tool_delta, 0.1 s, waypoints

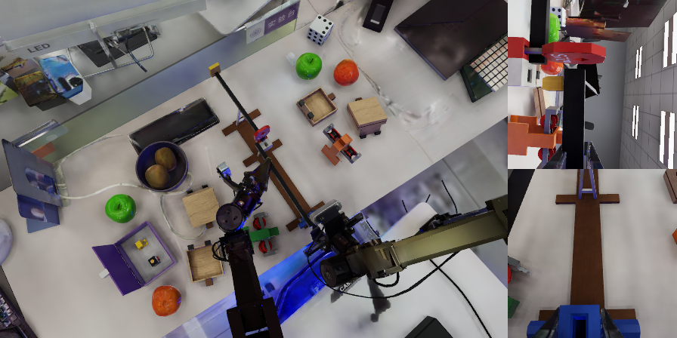R 169 946 101, -43 62 66, 84 0 55, 24. L 43 900 233, 49 4 87, -3 -100 6, 14. Camera 1062, 1 97 23, 100 -1 0

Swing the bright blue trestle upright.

R500500500500498500494 L504499507498501501486
